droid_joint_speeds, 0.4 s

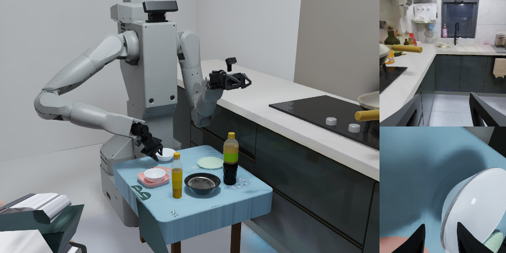R joints -24 -60 70 121 64 45 34, 272 -86 38, -18 50 -85, -29 79 53, 34. L joints 7 7 -11 -128 9 37 -20, 606 178 462, 99 7 12, 7 -100 0, 55. Camera 1974 -814 875, -83 44 -34, 47 88 0

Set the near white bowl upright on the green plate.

[-0.06, -0.01, 0.09, 0.03, 0.00, -0.08, 0.00, 1.00, 0.00, 0.00, 0.00, 0.00, 0.00, 0.00, 0.00, 0.38]
